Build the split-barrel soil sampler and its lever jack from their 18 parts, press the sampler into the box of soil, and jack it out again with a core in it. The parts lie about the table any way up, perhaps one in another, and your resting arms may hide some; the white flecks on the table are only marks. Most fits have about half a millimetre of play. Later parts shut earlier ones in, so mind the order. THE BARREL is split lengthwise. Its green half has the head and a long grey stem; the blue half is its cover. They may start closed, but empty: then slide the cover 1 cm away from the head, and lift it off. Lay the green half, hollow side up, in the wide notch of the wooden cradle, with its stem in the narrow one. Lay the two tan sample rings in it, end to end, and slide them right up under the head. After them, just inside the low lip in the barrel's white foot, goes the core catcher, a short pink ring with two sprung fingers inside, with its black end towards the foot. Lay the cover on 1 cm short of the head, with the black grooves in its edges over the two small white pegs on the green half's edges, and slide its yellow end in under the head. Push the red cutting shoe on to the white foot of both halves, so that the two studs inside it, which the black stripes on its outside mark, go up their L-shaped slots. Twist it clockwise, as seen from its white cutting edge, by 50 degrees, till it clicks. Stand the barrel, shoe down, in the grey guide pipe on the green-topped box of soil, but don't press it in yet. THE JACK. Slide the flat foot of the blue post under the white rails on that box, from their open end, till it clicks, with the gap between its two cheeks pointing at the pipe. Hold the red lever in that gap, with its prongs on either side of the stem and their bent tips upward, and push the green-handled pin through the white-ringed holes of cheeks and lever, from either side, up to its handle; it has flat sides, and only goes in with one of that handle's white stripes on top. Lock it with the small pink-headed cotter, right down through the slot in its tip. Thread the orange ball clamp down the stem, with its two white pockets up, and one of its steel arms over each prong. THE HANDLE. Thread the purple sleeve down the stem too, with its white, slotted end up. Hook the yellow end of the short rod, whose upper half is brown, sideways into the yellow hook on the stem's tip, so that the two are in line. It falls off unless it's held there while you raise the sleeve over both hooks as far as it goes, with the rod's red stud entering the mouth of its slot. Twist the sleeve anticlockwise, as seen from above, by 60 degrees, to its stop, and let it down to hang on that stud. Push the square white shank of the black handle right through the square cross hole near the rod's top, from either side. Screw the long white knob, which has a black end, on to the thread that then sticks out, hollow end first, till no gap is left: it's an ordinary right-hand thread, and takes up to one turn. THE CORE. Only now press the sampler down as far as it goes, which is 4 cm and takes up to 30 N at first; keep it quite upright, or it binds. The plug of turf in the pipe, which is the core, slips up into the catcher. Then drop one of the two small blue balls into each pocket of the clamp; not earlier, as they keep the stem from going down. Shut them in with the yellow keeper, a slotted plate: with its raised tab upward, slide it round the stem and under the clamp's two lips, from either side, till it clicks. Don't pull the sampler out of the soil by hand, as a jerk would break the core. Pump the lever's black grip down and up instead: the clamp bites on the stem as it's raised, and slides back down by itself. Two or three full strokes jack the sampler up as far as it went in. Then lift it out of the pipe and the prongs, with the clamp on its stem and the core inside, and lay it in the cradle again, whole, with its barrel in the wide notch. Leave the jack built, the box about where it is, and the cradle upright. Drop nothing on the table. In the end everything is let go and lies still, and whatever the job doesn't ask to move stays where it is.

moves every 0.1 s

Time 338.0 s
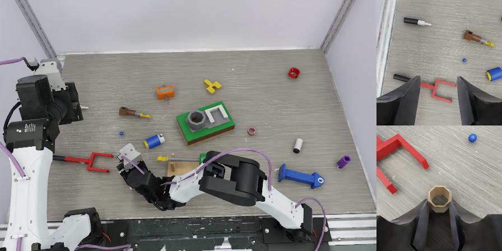C560 R443738351437529572575500566026 L414673365486557581599501516047

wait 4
R496491499500499501490
R492482498501499502490
R493472500
R495464502
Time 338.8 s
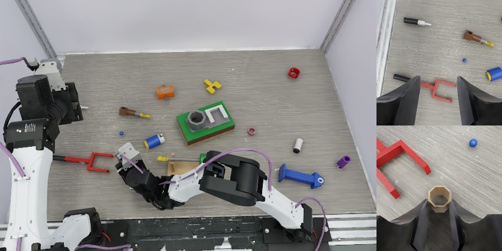C560 R442736351437528572575501566026 L414673365486557581599501516047

R500450505500498496490
R503435509500497491490
R510434512499495485490
R519442516499494479490
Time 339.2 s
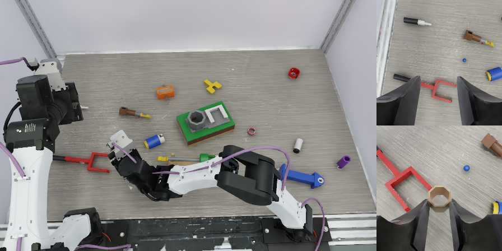C560 R441717353437529572575498566026 L414673365486557581599501516047

R533468517498493472490
R541493515496492466490
R546512511494490463490
R548515508493489464490
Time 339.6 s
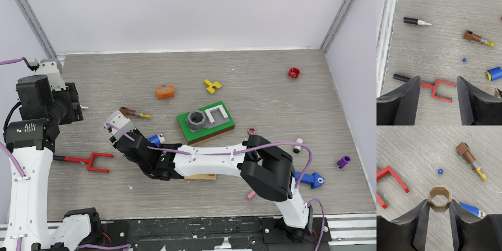C560 R450710360443543570570481569026 L414673365486557581599501516047

R550512506493489466490
R551505505493489469490
R551500503492488471490
R551498502491488473490
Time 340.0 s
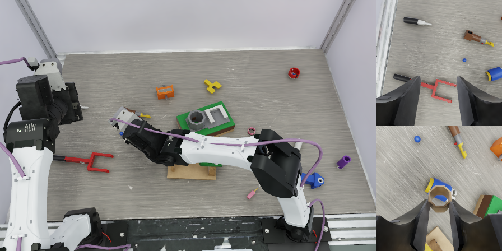C560 R463712364454561564558466574026 L414673365486557581599501516047

R554500499489487473490
R556501497488487473490
R558500493486487474490
R558499490485487475490
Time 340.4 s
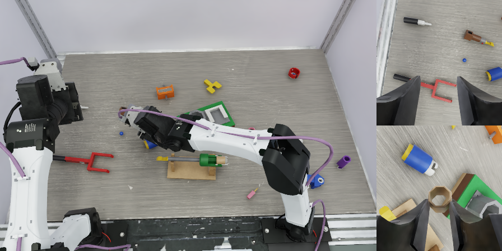C560 R477712367465575556544461581026 L414673365486557581599501516047

R545498489487489481490
R545496486487489482490
R546495484486489482490
R540495485487491485490
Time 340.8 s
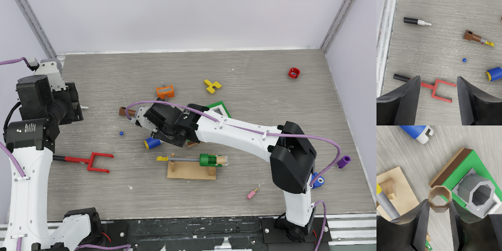C560 R488712366475585546531462587026 L414673365486557581599501516047

R545492485486491485490
R548491482484491485490
R543492482485491487490
R546491479483491486490
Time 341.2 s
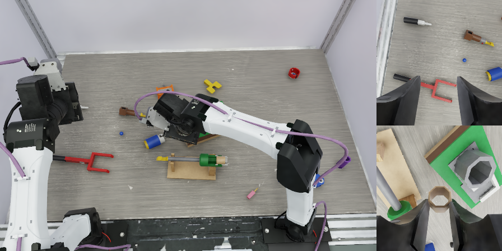C560 R498710365483591538523466591026 L414673365486557581599501516047

R548491476482490485490
R541493477483491487490
R546493474481492486490
R548492471479492486490
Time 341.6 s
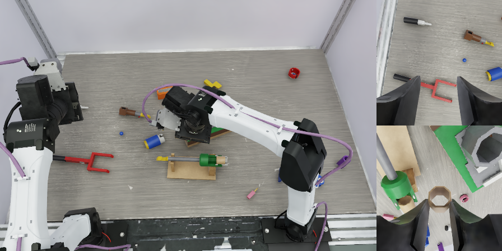C560 R509708362494596526513475596026 L414673365486557581599501516047

R540492474481493489490
R542492472479493488490
R543492470477493487490
R540496469477494486490
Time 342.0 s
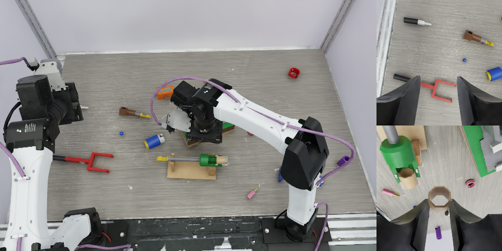C560 R519706359503599514507486599026 L414673365486557581599501516047

R537501470477495486490
R532506471478496486490
R529509472478496487490
R528518472475497485490
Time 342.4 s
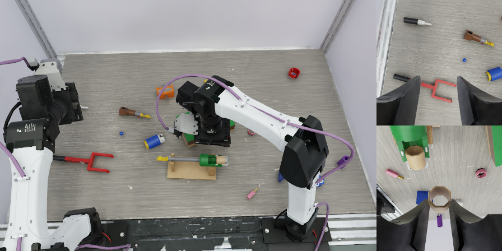C560 R525707356511599504503496600026 L414673365486557581599501516047

R528522472474497484490
R525522473475498485490
R520522474479498487490
R516519475483499490490
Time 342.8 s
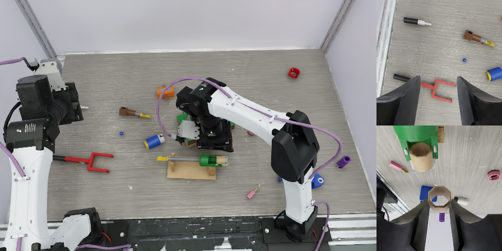C560 R528712354521598493502507600026 L414673365486557581599501516047

R514517476486499492490
R511516478487499494490
R509515479488499495490
R508513481489499495490
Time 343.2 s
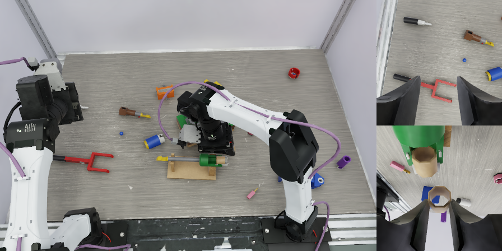C560 R529715353523597491502509600026 L414673365486557581599501516047

R508514481489499495490
R507514481489499495490
R507515480489499495490
R507512480489499495490
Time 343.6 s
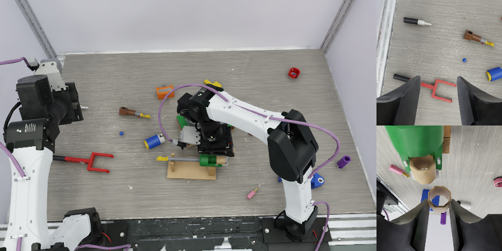C560 R529718353522597491502509600026 L414673365486557581599501516047

R508510480489499495490
R508507480489499495490
R509507480489499494490
R509506479488499494490
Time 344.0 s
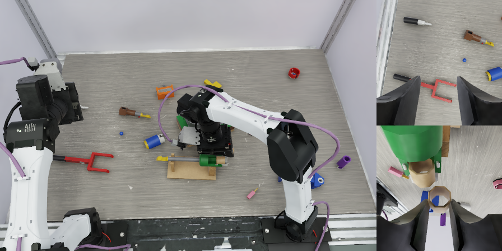C560 R529719353522597491502509600026 L414673365486557581599501516047

R509506479488499494490
R509505480489499494490
R508501484491500495490
R506498490495500497490
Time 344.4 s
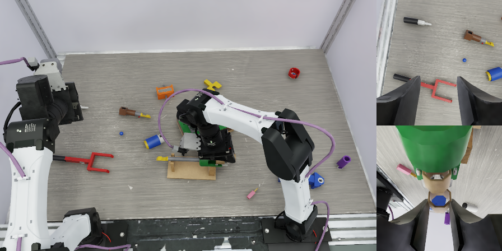C560 R530721348527595483502517599026 L414673365486557581599501516047

R504497496
R502498499
R501498501
R500499502
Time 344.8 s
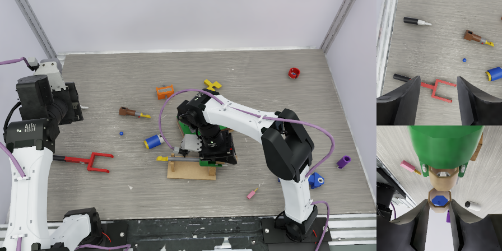C560 R531720347528594481503519598026 L414673365486557581599501516047

R500499502
R500499502
R500499502
R500499502
R500499502
R500499502
R500499502
hold
R497500504500500501490
R494501506500500502490
R491503506499500502490
R489504505498499502490
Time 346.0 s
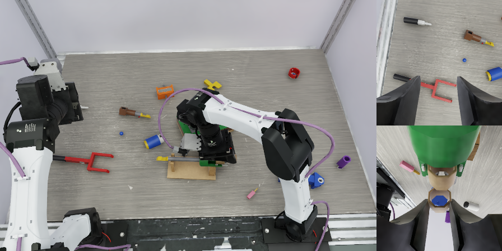C560 R530720348527595482502518598026 L414673365486557581599501516047

R489505504
R489505501
R488503500
R488502500
